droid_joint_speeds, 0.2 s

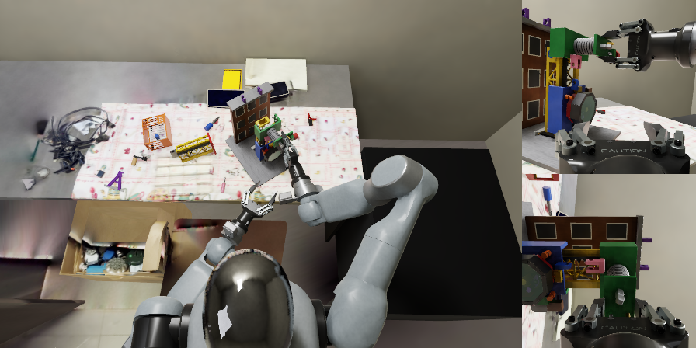R joints 47 61 -125 109 49 -26 74, 616 -108 215, 96 28 2, -2 -2 100, 40. L joints 67 -69 4 -106 -16 -3 -1, 473 -52 91, 81 -58 -2, -58 -81 6, 78. Camera -1 -19 1221, 43 -1 -90, -2 -100 0

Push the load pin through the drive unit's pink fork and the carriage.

[0.00, 0.00, 0.00, 0.00, 0.01, -0.01, 0.00, 1.00, 0.00, 0.00, 0.00, 0.00, 0.00, 0.00, 0.00, 0.23]
